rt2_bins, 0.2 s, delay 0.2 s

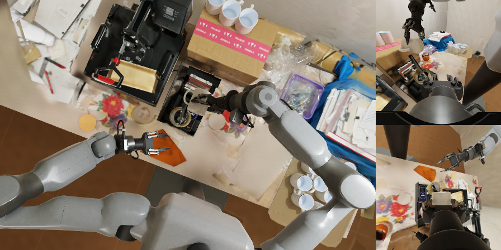R 425 154 330, -16 57 -80, 5 82 57, 77. L 237 217 255, 35 -73 -59, -90 -43 0, 50. Camera 284 145 1331, 5 2 -100, 37 -93 0

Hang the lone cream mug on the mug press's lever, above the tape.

0 119 128 109 128 128 128 152 128 128 128 128 128 128 111
